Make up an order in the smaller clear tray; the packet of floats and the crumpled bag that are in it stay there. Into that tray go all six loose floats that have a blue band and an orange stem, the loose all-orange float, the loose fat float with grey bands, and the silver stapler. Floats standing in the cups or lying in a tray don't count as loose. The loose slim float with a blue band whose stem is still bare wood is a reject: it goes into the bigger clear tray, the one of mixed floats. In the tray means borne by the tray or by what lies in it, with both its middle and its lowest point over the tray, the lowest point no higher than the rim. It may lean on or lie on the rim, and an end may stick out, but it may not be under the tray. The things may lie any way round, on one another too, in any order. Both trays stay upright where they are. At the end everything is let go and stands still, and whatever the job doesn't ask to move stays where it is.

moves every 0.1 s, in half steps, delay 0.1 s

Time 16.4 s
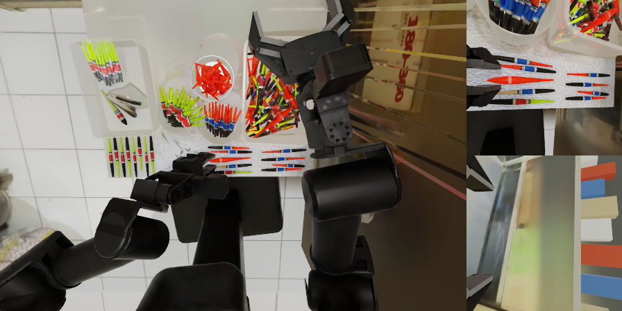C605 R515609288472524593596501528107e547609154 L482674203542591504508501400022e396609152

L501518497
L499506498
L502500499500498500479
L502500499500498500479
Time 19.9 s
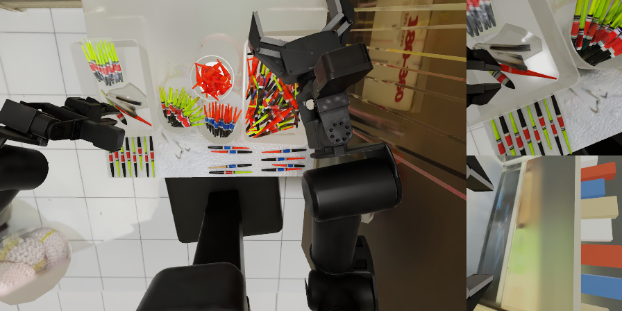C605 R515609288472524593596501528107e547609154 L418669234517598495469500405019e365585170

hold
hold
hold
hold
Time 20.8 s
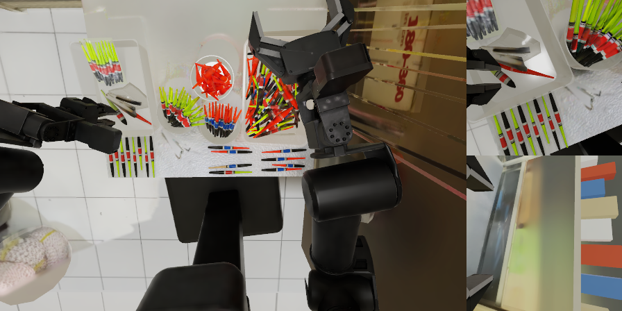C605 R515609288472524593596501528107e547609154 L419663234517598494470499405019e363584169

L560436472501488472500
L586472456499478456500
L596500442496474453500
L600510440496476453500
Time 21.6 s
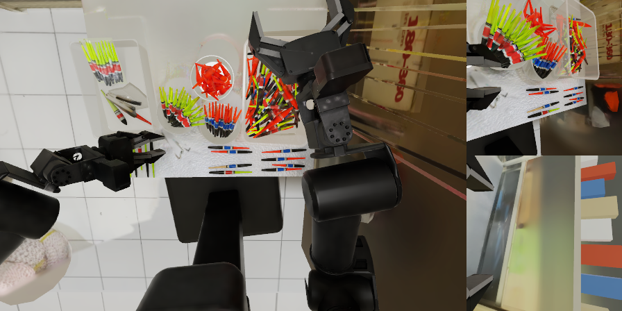C605 R515609288472524593596501528107e547609154 L455654218570571507503507400032e365587152

L594536442493478456514
L583542453493480462509
L559542470494488479506
L541542483496496495500
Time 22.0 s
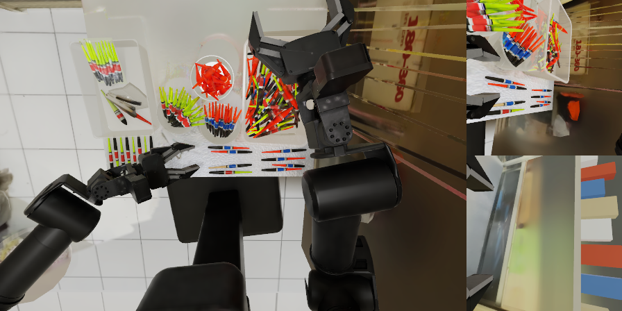C605 R515609288472524593596501528107e547609154 L473660209586548517519501402047e375595142

L519522495
L508506497
hold
hold
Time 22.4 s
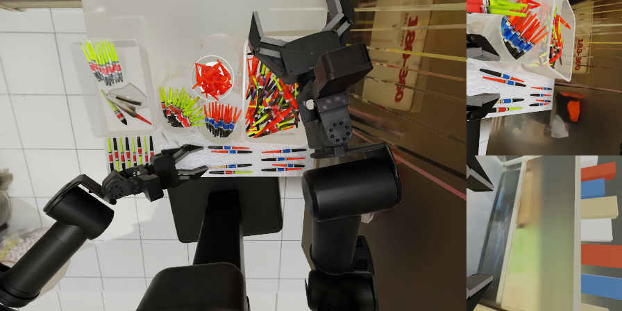C605 R515609288472524593596501528107e547609154 L477664208587547518520500402048e380599142

hold
L520510503500502500492
L539520507500502500492
L548534508500500500486
L545548507500500500490
L527542503500500500494
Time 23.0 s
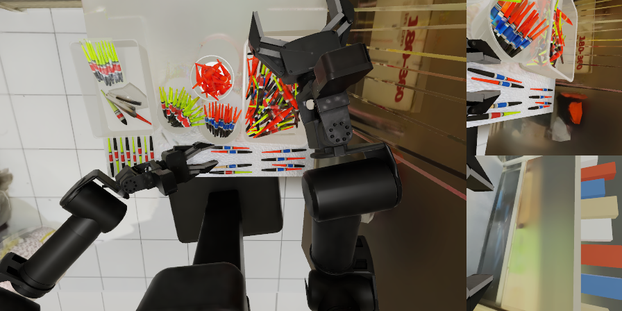C605 R515609288472524593596501528107e547609154 L484670209587547517520500402037e385603144

L507532502
L500518500
L502506499
L502500499500500500474
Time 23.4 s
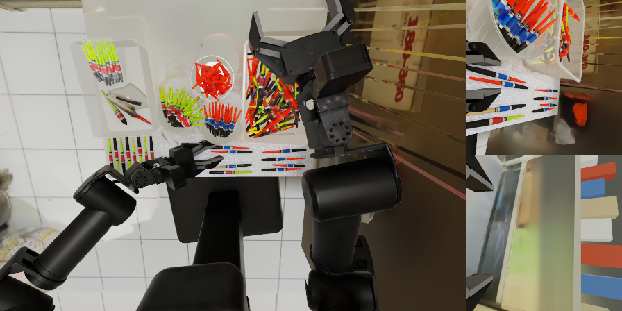C605 R515609288472524593596501528107e547609154 L487675210587547518520500402033e389605146

L499500498500500500474
L499500498500500500484
hold
hold
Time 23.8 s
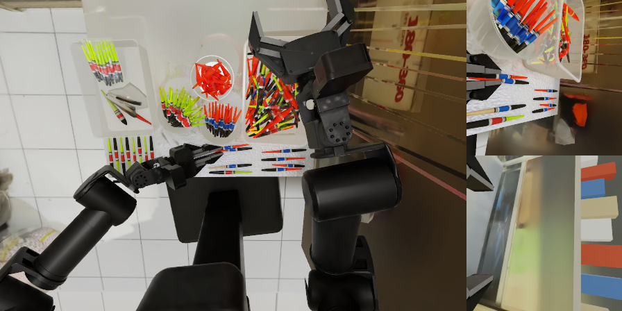C605 R515609288472524593596501528107e547609154 L487675210587547518520500402009e389605146

hold
L497478497
L493456498
L458430496
L426416489
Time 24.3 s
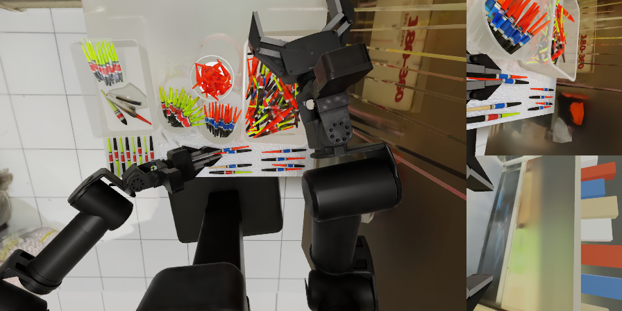C605 R515609288472524593596501528107e547609154 L485669209587547517520500402009e385602144

L406414504498496505500
L406412523496492508500
L410416550498488511500
L411426566497484516500
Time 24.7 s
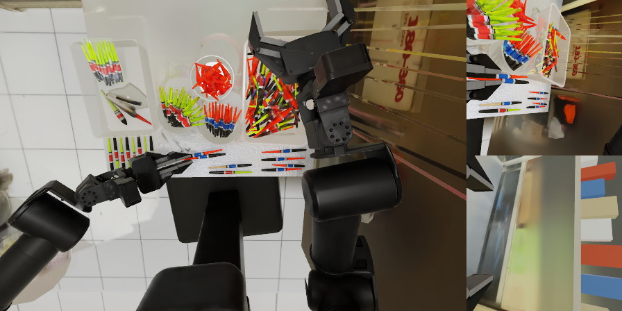C605 R515609288472524593596501528107e547609154 L466652212584551520524498403009e369590141

L407438578496482518500
L402450582496482518500
L399468590496480518500
L397482591496480518500
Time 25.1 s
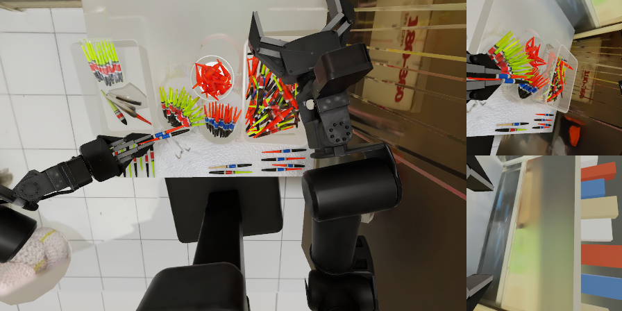C605 R515609288472524593596501528107e547609154 L447641226574562528537497407009e360580145

L395494591495478521500
L391500593495478521500
L421534569497484514500
L449570548498490507500
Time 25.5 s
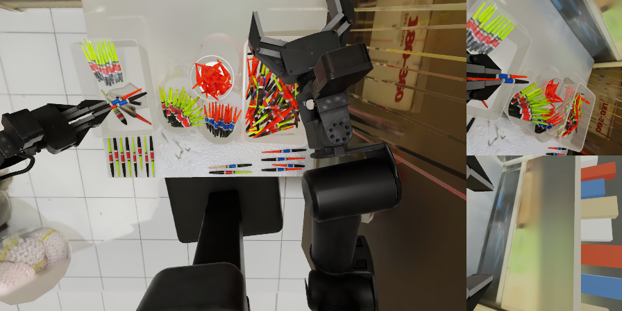C605 R515609288472524593596501528107e547609154 L426642244559573535550500413009e359579151

L483598517
L494604506
L501584497
L501558497
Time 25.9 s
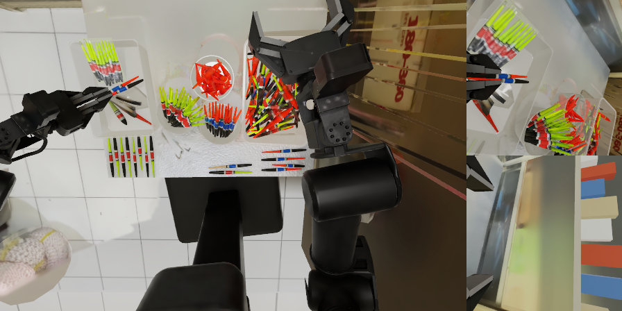C605 R515609288472524593596501528107e547609154 L422660248557574536552501415009e364586154

L501528502500498500518
L500510500498500501518
L500502500500500500513
hold
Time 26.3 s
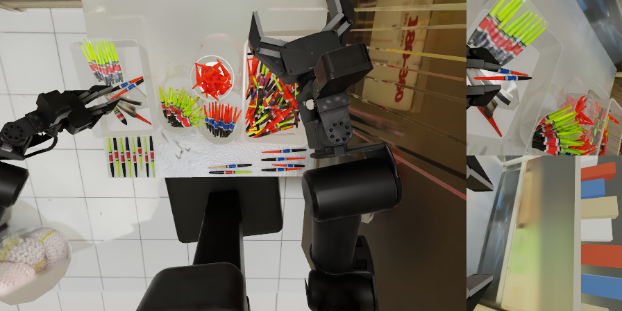C605 R515609288472524593596501528107e547609154 L422665248557574535553500415024e366589154

hold
hold
hold
hold
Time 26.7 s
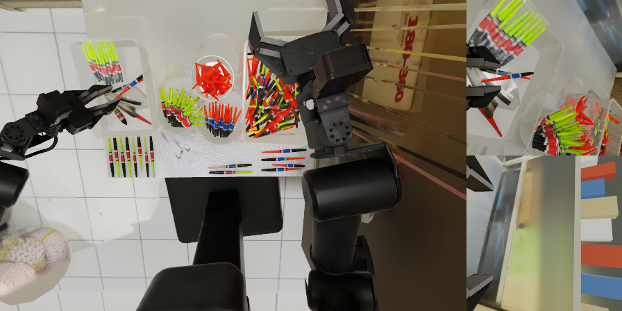C605 R515609288472524593596501528107e547609154 L422666248557574536553500415026e366589154

hold
hold
hold
hold
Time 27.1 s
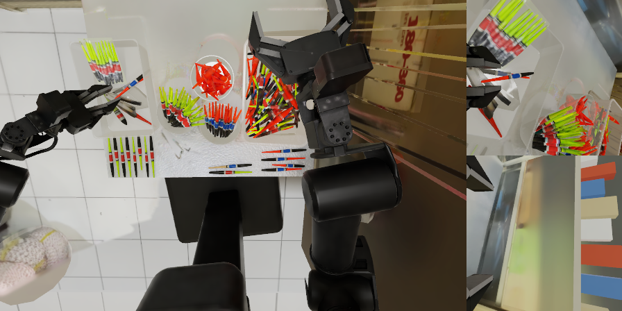C605 R515609288472524593596501528107e547609154 L422666248557574536553500415026e366588154

L501480502
L500460500
L521434486500504500500
L540420469501508502500
L572446446501516502500
